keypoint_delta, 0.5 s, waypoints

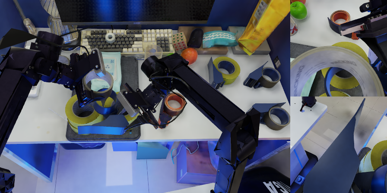R -28 651 298, -70 54 -47, -59 -6 80, 41. L -106 592 390, 69 69 22, 25 6 -97, 86. Camera 858, 5 86 51, 100 -6 0

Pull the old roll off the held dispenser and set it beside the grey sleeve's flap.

R571467473457503565513509503 L437521515492490590481495499
